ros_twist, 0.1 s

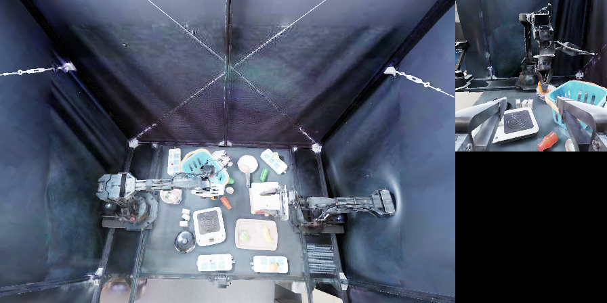R 5 -170 285, 2 100 -2, 100 -2 -3, 62. L 51 55 192, 5 -23 -97, 6 97 -23, 31. Camera -223 3 1253, 44 -1 -90, 2 -100 2

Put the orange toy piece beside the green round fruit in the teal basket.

right_twist: {linear: {x: 0.000, y: 0.000, z: 0.000}, angular: {x: 0.00, y: 0.00, z: 0.00}}
right_gripper: {position: 0.062}
left_twist: {linear: {x: 0.264, y: 0.017, z: -0.047}, angular: {x: -0.04, y: -0.04, z: 0.62}}
left_gripper: {position: 0.025}
